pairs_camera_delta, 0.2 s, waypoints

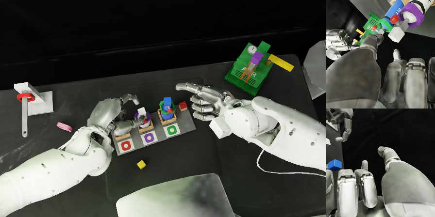R 46 -55 825, -98 -17 1, -1 -3 -100, 38, tips -54 -71 200, -51 -117 200, -27 -76 100, -7 -79 93, 14 -82 84. L -75 7 910, 67 -3 74, -37 -88 30, 39, tips -49 71 197, -47 119 197, -26 77 98, -6 78 94, 16 80 88. Camera 1028, 0 -33 -94

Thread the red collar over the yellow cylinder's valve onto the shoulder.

R: position x=+0 y=+0 z=+0 grip=+3 thumb thumb_x=+0 thumb_y=+0 thumb_z=+0 index index_x=+0 index_y=+0 index_z=+0 little little_x=+0 little_y=+0 little_z=+0 | L: position x=-1 y=-4 z=-13 rotation rx=-2.9 ry=+3.6 rz=-5.6 grip=+9 thumb thumb_x=-1 thumb_y=-3 thumb_z=+1 index index_x=-1 index_y=+4 index_z=+1 middle middle_x=+0 middle_y=+0 middle_z=+0 little little_x=+0 little_y=+0 little_z=+0
